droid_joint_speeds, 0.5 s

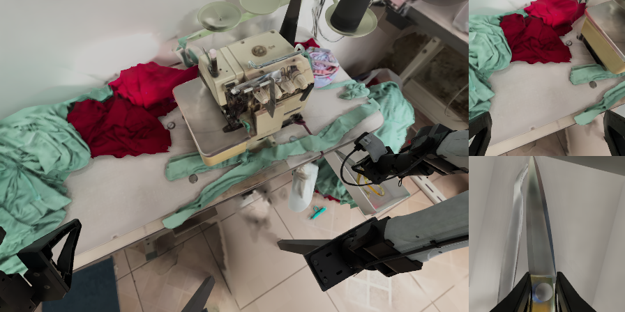R joints -64 110 38 -13 -21 -76, 171 -438 -70, 36 9 -93, 23 -97 0, 22. L joints 22 54 63 -57 30 29, 257 241 271, 71 -26 -65, -33 -94 1, 98. Camera 141 6 548, 34 -15 -93, -42 -91 -1

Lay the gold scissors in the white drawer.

[0.00, 0.00, 0.00, 0.01, 0.00, 0.00, 1.00, 0.00, 0.00, 0.00, 0.00, 0.00, 0.00, 0.00]
